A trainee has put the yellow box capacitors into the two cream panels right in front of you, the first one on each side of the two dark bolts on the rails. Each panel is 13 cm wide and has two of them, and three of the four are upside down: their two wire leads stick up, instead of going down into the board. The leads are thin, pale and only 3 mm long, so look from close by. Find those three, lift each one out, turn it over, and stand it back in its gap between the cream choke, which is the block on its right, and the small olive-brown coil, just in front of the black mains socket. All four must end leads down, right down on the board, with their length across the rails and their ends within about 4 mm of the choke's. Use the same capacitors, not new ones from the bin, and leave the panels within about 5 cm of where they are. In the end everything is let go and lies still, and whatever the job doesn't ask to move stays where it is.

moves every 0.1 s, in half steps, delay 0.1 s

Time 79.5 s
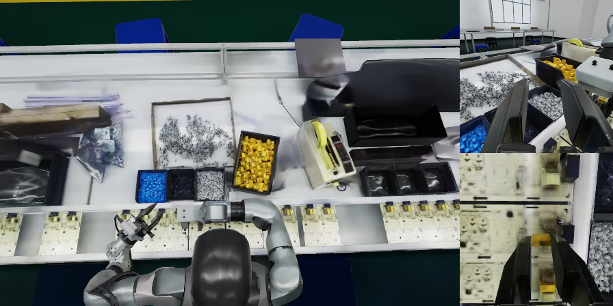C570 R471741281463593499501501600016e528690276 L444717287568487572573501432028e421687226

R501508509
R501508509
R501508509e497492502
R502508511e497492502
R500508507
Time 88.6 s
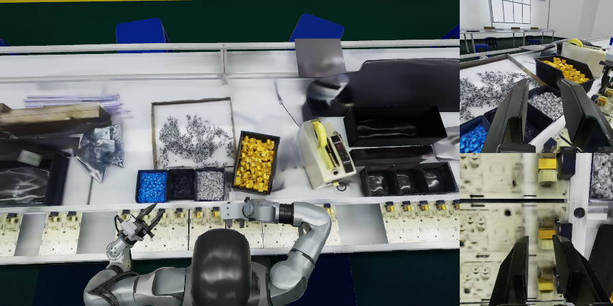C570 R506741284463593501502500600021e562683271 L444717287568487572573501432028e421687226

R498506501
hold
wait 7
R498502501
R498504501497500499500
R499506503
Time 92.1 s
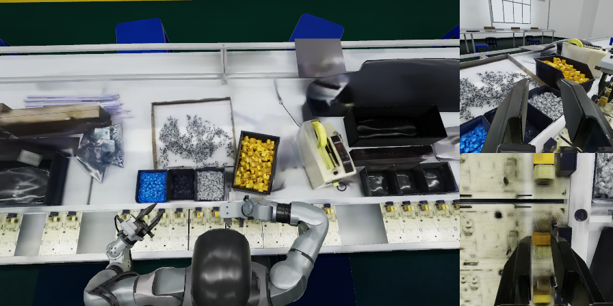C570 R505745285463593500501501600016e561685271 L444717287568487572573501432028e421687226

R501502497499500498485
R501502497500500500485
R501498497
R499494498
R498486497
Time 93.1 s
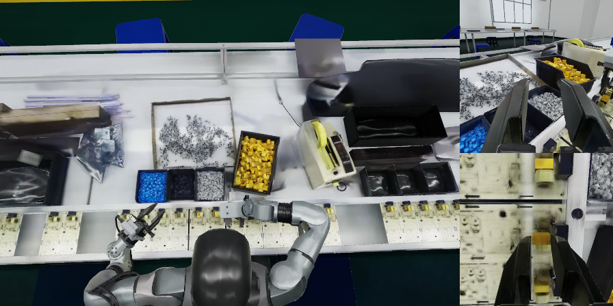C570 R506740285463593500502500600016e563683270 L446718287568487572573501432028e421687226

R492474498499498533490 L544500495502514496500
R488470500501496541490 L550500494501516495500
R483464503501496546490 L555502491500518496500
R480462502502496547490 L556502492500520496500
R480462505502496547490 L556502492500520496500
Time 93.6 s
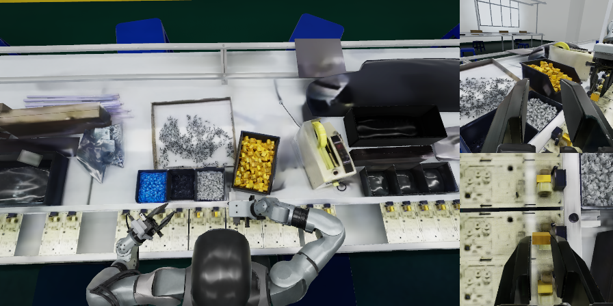C570 R506735283439579498502504600016e571682263 L456717287575483564565500424028e422690227

R482460506502498547490 L556502492501520495500e508524498
R482458506502498547490 L555502491501522495500e509526499
R485458506504498546490 L555498495503522494500
R483456507504498546490e510526471 L555498495504522495500
R485456506504500546490e507530473 L556500492501524495500
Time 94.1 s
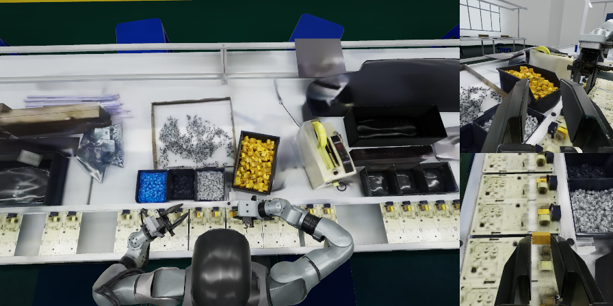C570 R505728283416554497500506600016e575685256 L468717287583478552553499415028e424695229

R486456508504500546490 L555502491501526495500
R487454510504500546490 L555500491501526495500
R488456507502500547490 L555502491500528493500
R490456506501500548490 L555504491501530495500
R491456505500502547490 L554504493502532492500
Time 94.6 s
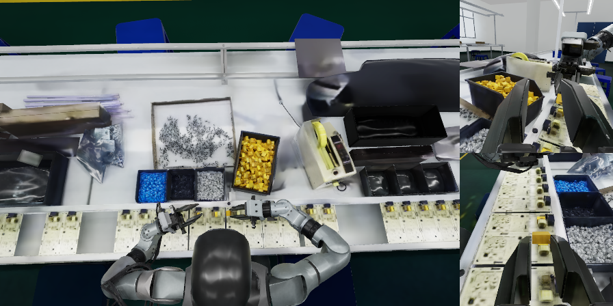C570 R503721283403523496497505600016e575692251 L481716287589472535536499407028e427701233

R494460506500502544490 L551504493503530494500
R499470505499502531490 L535504496500522496500
R500472507499502531490 L527504495501520497500
R499472505499502531490 L527502495501522495500
R499474505499502531490 L524500497501520495500
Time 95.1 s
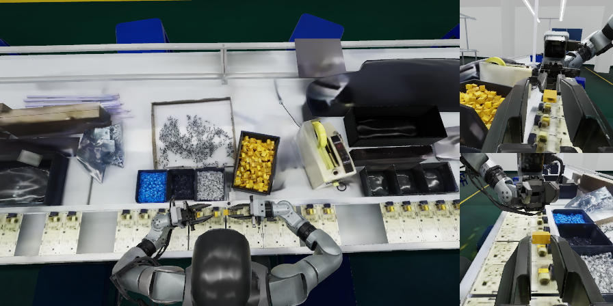C570 R502715283400497496496505600016e571699250 L491717286593467517518500402028e431706239

R501476506498502529490 L518500499500516496500
R500476504499502531490 L513500499500512496500e515514510
R500476504499502531490 L514498501501512495500
R503478505499504531490 L511496503502510496500
R503478505498502532490e471532487 L508496502503508498500
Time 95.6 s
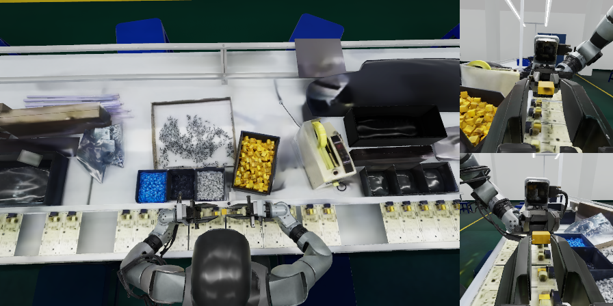C570 R502711283403476496495505600016e566705249 L495718286593465508508500400028e434709241

R505482504497502527490 L504494502
R506486506498502520490 L503494501
R507490508499502510490 L501492502
R505492504499502505490 L501492502
R504494502 L502492503
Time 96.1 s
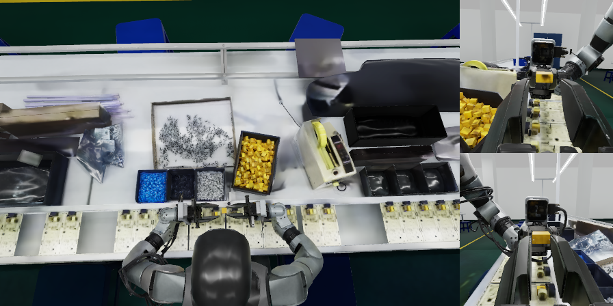C570 R503710283407464497495505600016e562709247 L495718286593464506507500400028e435710242

R503494501 L501494502
R500494500 L503496501
R500494500
hold
hold
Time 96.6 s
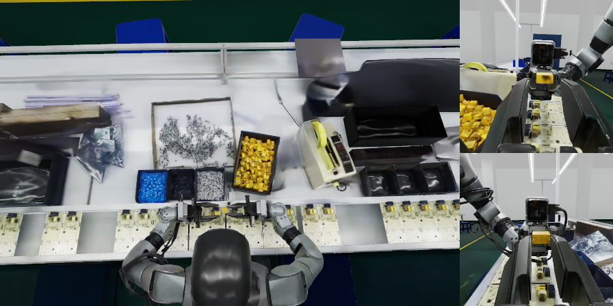C570 R503709283407463497495505600016e563709247 L495717286593464506506501400028e435710243

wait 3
L502500499
L504500500501502502500
L509500499
L512500500
L511502498
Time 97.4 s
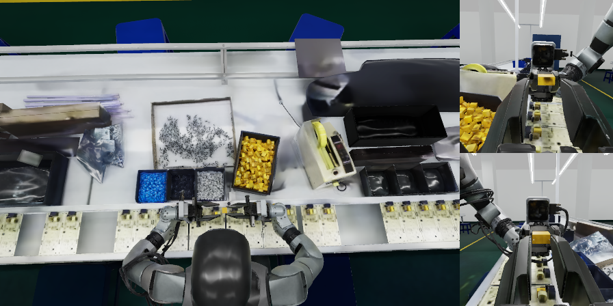C570 R503709283407463497495505600016e563709247 L496716287593464505506501400028e435710243

L511504498
L510504497
L508504498
L505504497
L503502498
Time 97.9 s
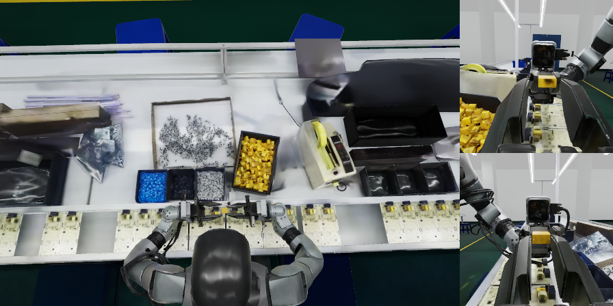C570 R503709283407463497495505600016e563709247 L498716287593464505506501400028e436710244

L501502497
L501502497
L501502497
L501502497
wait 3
L500502500500500500472
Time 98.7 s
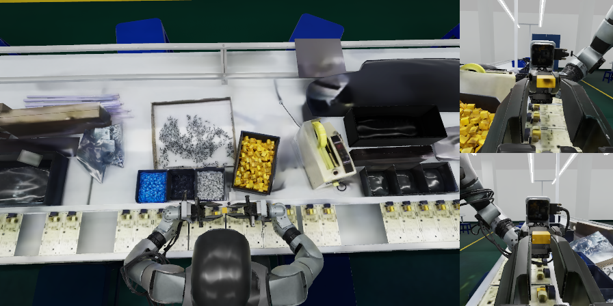C570 R503709283407463497495505600017e563709247 L498717286593464505505501400028e436710244

L500502500500500500472
L500502500500500500485
L500502500500500500485
L500502500500500500485
R500500500500500500514
R500500500500500500513
R500500500501500502510
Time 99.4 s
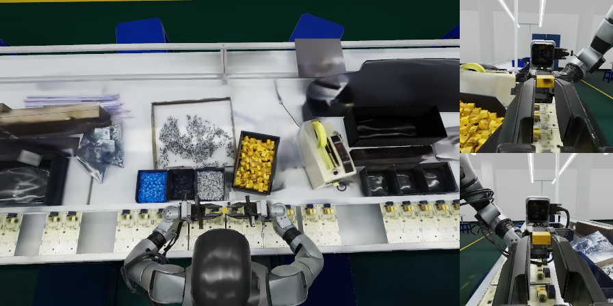C570 R503709283407463497495505600027e563709247 L498717286593464505506501400016e436710244

hold
hold
hold
hold
R510500501501506497500 L500500500500500507490
R517500501500512496500 L500504500499500514490
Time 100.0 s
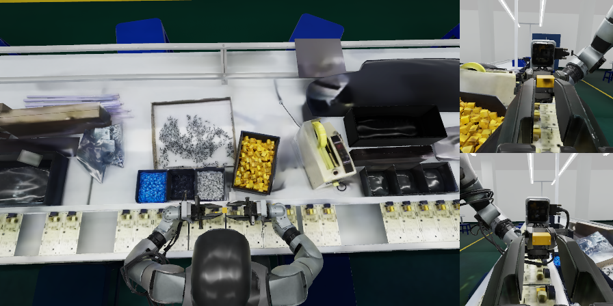C570 R504710283407463498496505600028e564708246 L498717286594465505506501400016e435709244

R531498501499520494500 L502510499498500529490
R539496500500524493500 L502514499497500539490
R550494503501528490500 L504518495499502545490
R554494505502528492500 L510520494498502543490
R557494506502528492500 L512524493496500544490
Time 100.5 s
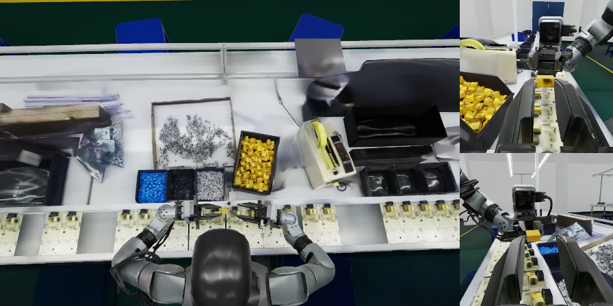C570 R514710284406470518516508598028e570704239 L497720286600492505505502400016e429701245

R558494508502526492500 L513528495497500546490
R561494508502526492500 L515530494497500546490
R562492510501524495500 L517532493497500546490
R563494512501524495500 L515534491498498548490
R564494513501524495500e510486471 L515536494498498548490
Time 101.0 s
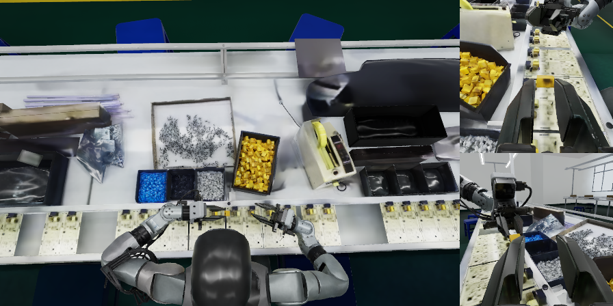C570 R528710285410476536535507593028e576699233 L499725285596526504504503400016e426694248

R555496511500520496500e506490475 L515538494496500549490e508496525
R548498511500516496500 L513540495496498549490e517504532
R536500509500510496500 L512538497497498550490
R529502506500508496500 L510536501499498549490
R517500501 L509542495496498549490
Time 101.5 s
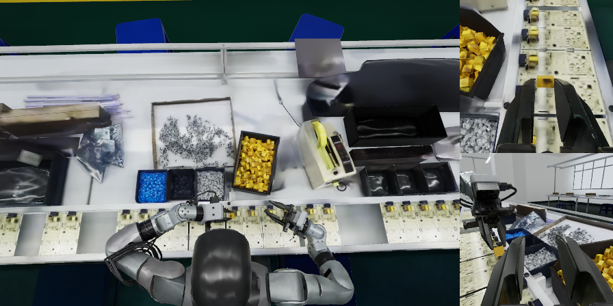C570 R537709286414478545545506589028e577697229 L503731284581558503501504400016e431693257

R510502501 L504544495495496550490
R504502500 L503542498496496551490
L500540500497496553490
L493540504496496551490
L488534507497496546490
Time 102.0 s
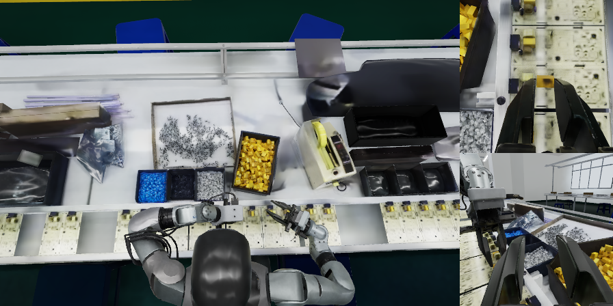C570 R537709286414478546546505589028e577697229 L506737283557582502499502400016e444694270

L489526509498494536490
L490520511499496531490
L493514511500496528490
L494510513501496521490
L494510510500498512490e511474514
